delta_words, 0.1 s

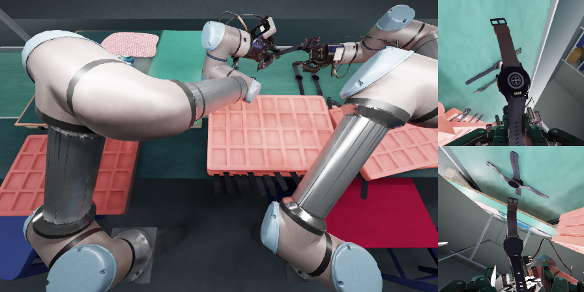R 322 454 616, -100 9 4, 0 41 -91, 59. L 235 432 600, 85 41 32, 1 -63 78, 17. Camera 649, 0 91 40, 100 0 0

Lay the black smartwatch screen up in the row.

R tipaway 0 open 1 L right 13 up 10 near 4 tipnear 4 ccw 8 tipright 4 close 17
